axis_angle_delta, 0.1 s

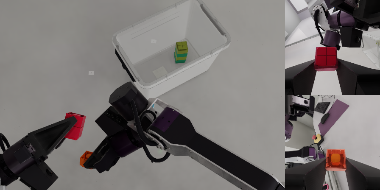R 215 117 211, -22 75 -62, 67 -34 -66, 30. L 255 131 362, 48 -84 24, 42 -2 -91, 31. Camera 49 11 946, 40 -2 -92, -5 -100 0

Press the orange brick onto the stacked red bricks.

right position: -0.6 -2.0 5.6; rotation: 0.33 0.88 -0.33 9.1; gripper: 0.0
left position: 0.0 0.0 0.0; rotation: 0.06 1.00 0.02 0.1; gripper: 0.0
